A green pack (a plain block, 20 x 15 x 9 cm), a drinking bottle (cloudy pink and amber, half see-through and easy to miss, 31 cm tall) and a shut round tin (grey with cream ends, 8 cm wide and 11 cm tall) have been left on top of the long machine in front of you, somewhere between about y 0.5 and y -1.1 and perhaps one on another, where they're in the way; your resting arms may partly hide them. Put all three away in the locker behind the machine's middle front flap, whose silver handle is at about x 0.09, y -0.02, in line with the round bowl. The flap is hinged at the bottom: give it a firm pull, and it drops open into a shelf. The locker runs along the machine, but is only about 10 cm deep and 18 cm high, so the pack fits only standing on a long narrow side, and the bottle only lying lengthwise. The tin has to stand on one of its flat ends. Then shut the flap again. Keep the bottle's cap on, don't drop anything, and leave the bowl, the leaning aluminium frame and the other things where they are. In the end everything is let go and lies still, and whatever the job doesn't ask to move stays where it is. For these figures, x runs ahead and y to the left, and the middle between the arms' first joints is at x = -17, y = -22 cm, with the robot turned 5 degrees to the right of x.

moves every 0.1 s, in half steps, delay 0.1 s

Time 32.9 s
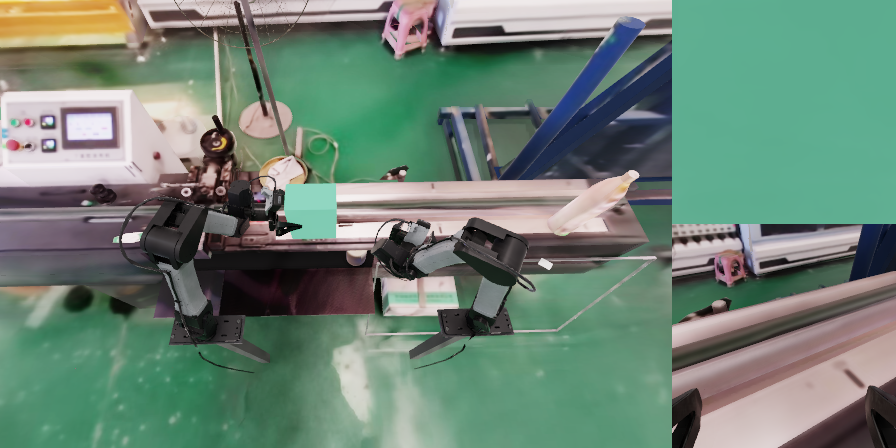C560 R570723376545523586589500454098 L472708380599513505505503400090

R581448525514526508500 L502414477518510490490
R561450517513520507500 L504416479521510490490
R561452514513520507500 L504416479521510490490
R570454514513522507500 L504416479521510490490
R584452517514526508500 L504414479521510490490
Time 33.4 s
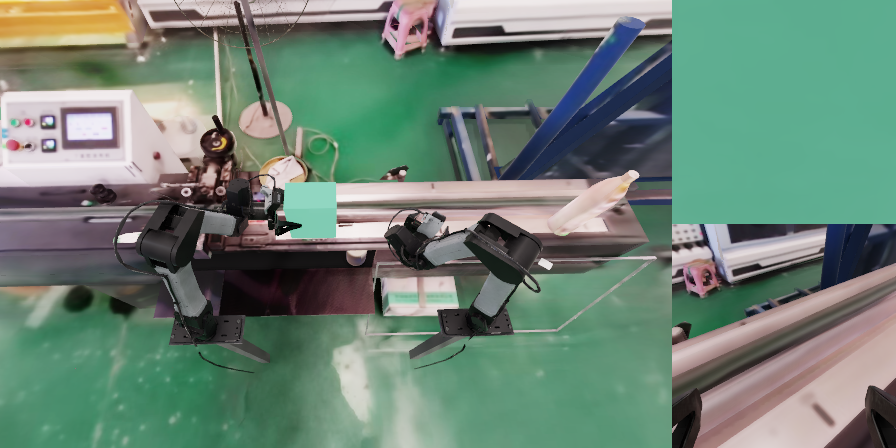C560 R585720381558522578580503440098 L472706379599514505505502400090

R562456510513518507500 L502416480521510490490
R560456507513518504500 L502414480521512490490
R568458504511520503500 L502414480521512490490
R582456504513524504500 L504410482522512488490
R562458502511518503500 L505406483527512487490
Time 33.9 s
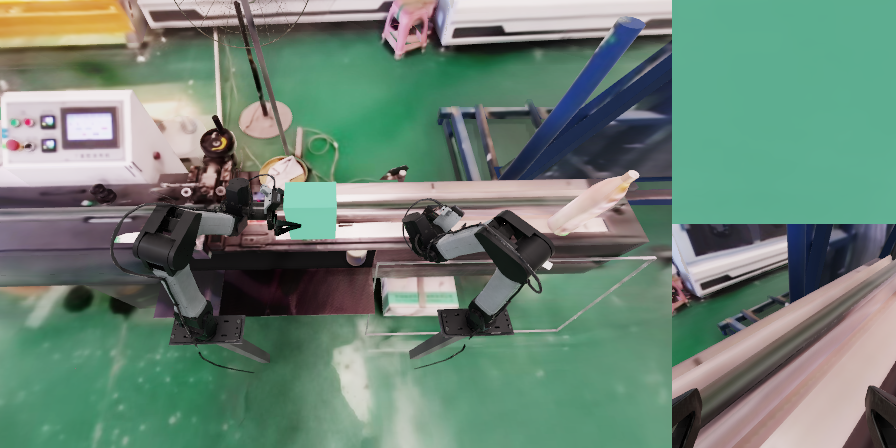C560 R600717384570519568569506428098 L472705378599515505505499400090

R562458499511518503500 L505406483527512487490
R569458497511520503500 L504406482525512488490
R582456496513526504500 L504404482525512488490
R561460495511518503500 L505406483525510488490
R561458495513518501500 L505408486527512487490
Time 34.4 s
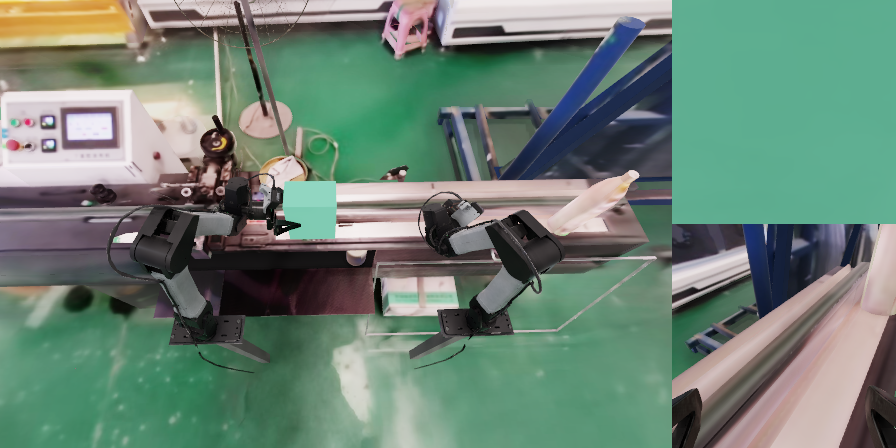C560 R615715384580518557556507418098 L472703378599514505505499400090

R568458493514520500500 L505414486527512487490
R583456488513526498500 L505416486525512488490
R561462489508518497500 L505416486525512488490
R559466487506518497500 L505416486525512488490
R568468487504520496500 L505414486527512487490
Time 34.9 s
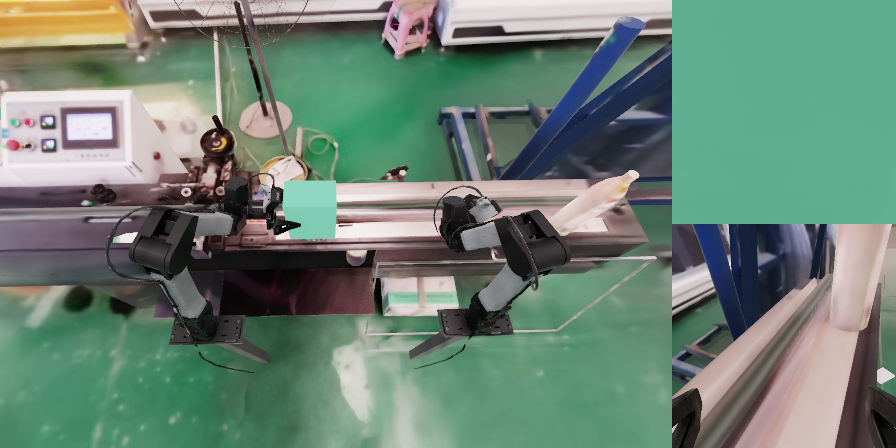C560 R629712383588515545544510411098 L472703378599515505505499400090

R582468484507526496500 L505414486527512487490
R559472490504518496500 L505414486527512487490
R558480497501518493500 L505414486527512487490
R567480506501520493500 L505414486527512487490
R581484508497526492500 L505414486527512487490
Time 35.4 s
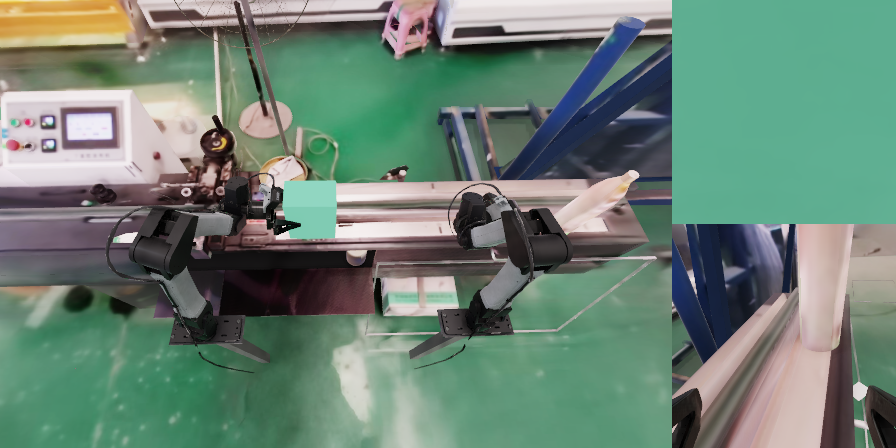C560 R647712380596512526526507404098 L472703378599514505505500400090

R557476513501518493500 L505416486527512487490
R556480517501516493500 L504422484522510488490
R563488519500516492500 L504432484518510490490
R577494518497520492500 L503436486517510491490
R557490516496514493500 L503436486517510491490
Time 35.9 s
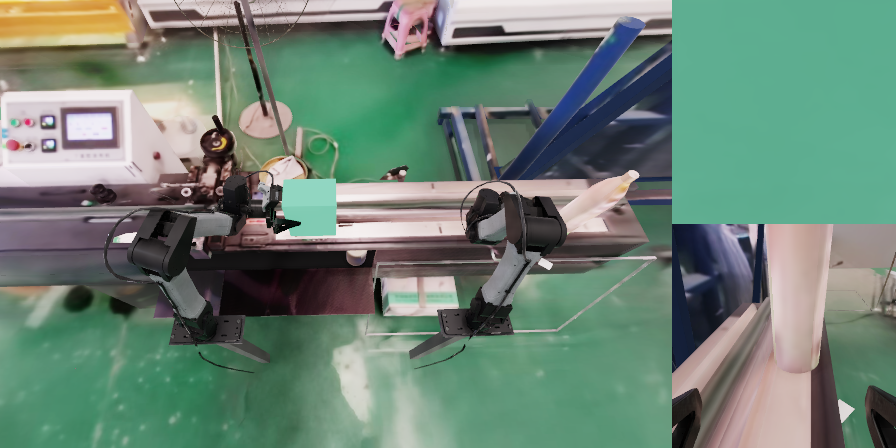C560 R661715381599508511511502401098 L472700378599513505505504400090

R555486514500510494500 L503436486517510491490
R554484513503508494500 L503436486517510491490
R558486512503508494500 L503436486517510491490
R550484512503506494500 L504438487517510491490
R533478515506502494500 L504436487517510491490
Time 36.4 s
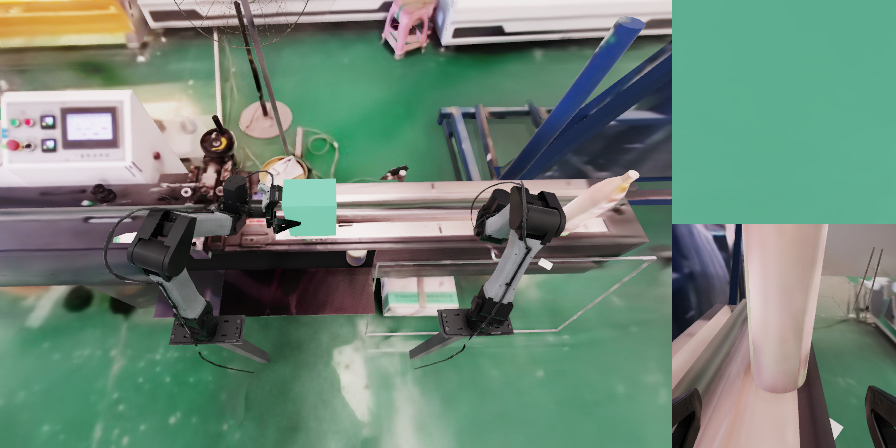C560 R672719381600507503504497400098 L472700378599513505505504400090

R527474515507500496500 L504438487517510491490
R524472515507500496500 L504436487517510491490
R526470514510500496500 L504436487517510491490
R524470512510498496500 L504436487517510491490
R521468512513498496500 L504436487517510491490
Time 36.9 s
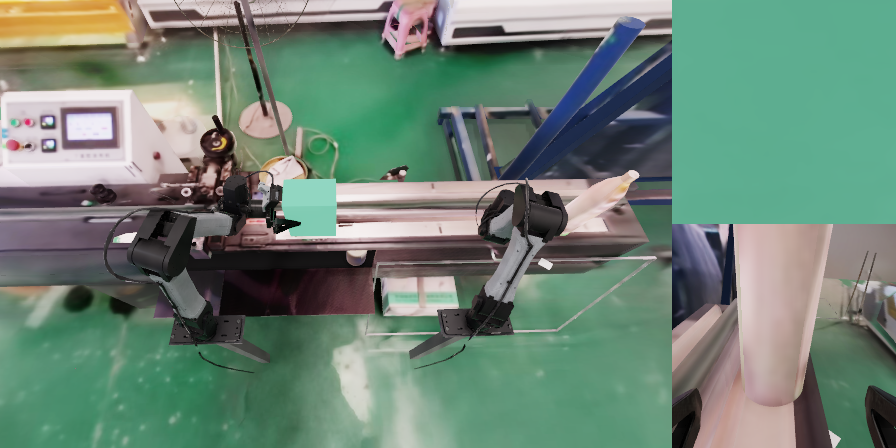C560 R676720381600506502502495400098 L472700378599513505505504400090

R522468515513498496500 L504436487517510491490
R520468517513498496500 L503442489515510493490
R519468515513498496500 L503456489513508493490
R512468514513498496500 L501462490511506494490
R507466515513498496500 L500464492511506494490
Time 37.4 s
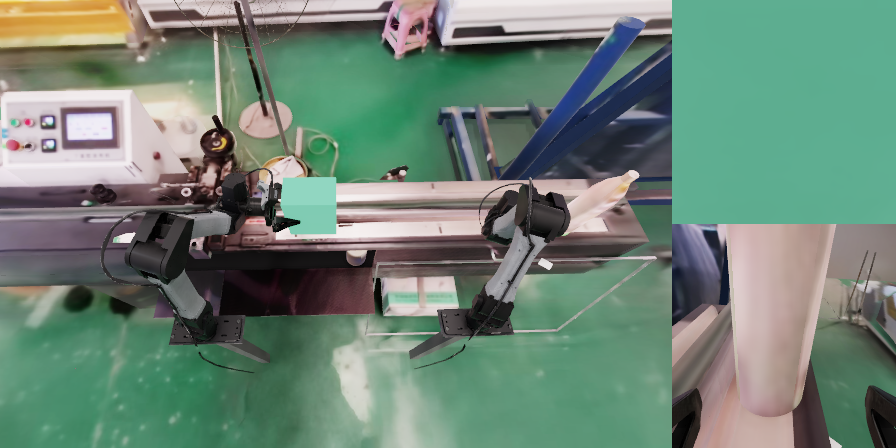C560 R680721381600507501502494400098 L472697377599511504503507400090

R505466515513498496500 L501466490510506496490
R505466515511498494500 L501466490510506496490
R503466514511498494500 L500466492510504496490
R504466513511498494500 L501464493511504494490
R504466513513500496500 L501464493511504494490
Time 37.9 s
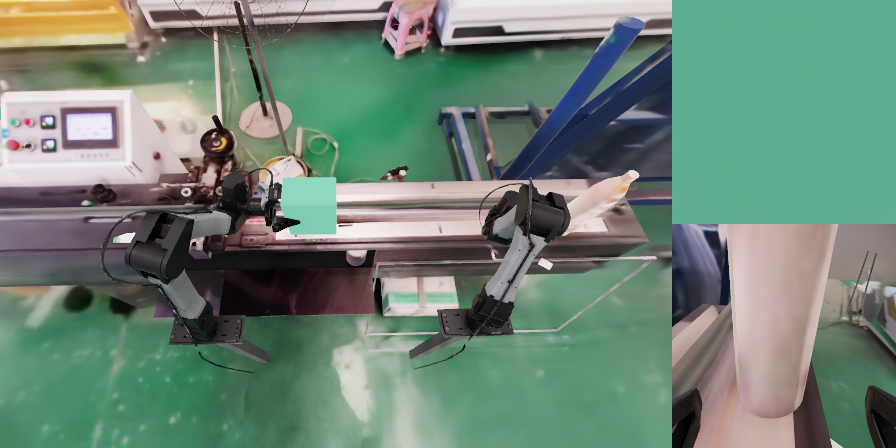C560 R680721381600506502502494400098 L472697377599511503503506400090

R504466513513500496500 L500464492510504496490
R504466513513500496500 L500468492508504494490
R503468511513500496500 L501466490510506496490
R503468511513500496500 L501468490510506496490
R503468511513500496500 L500470492507504496490
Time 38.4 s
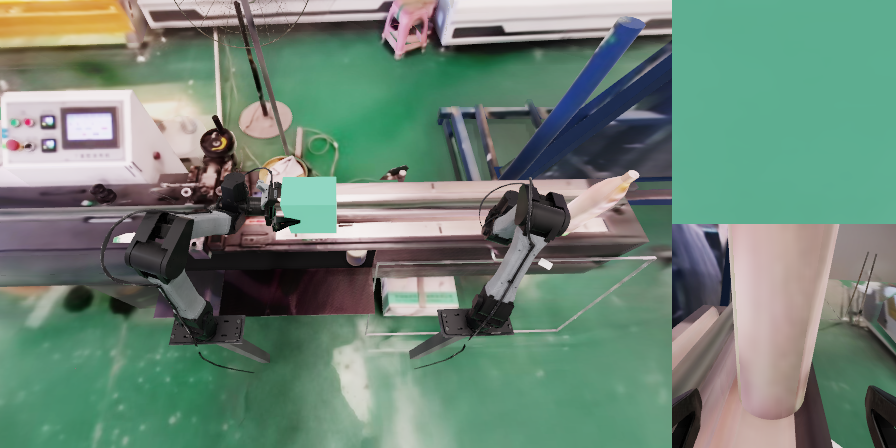C560 R680721381600506502502494400098 L472697377599511503502507400090

R503468511513500496500 L501466493510504496490
R503468511513500496500 L501466493510504496490
R502470510511500497500 L500466492510504496490
R502472507508500497500 L501466493510504496490
R501476504508500497500 L501466493510504496490
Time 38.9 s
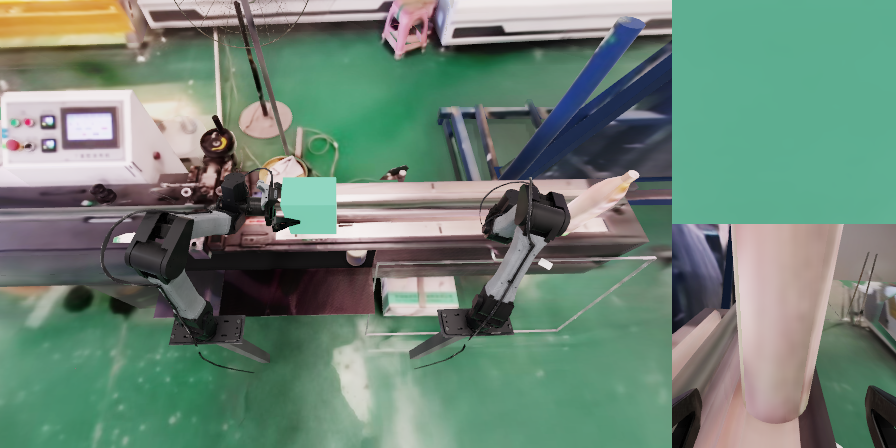C560 R680720382600506502502496400098 L472696377599511503502507400090

R501476504508500497500 L501466493510504496490
R500476503508500497500 L500466492510504496490
R500476503508500497500 L501466493510504496490
R500476503507500498500 L501470493510504496490
R500476503507500498500 L501474493507504496490
R500476503508500497500 L500476494507504496490
